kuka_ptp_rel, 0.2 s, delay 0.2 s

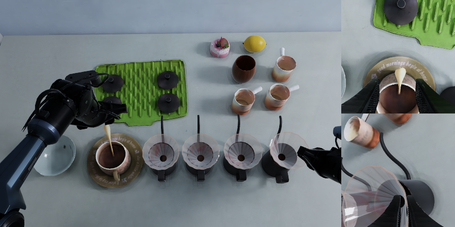R joints -27 69 -29 52 44 -42, 257 -295 124, 56 34 -76, -18 -84 -51, 6. L joints -16 88 -67 5 62 -30, 321 240 162, 23 5 -97, 23 -97 0, 41. Camera -1 6 862, 44 6 -90, 5 -100 -4

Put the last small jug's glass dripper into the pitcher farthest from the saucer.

R: PTP_REL {A1 -0.10, A2 0.37, A3 0.44, A4 0.69, A5 -0.41, A6 -1.04}
R: GRIP(0.0)
L: GRIP(40.3)
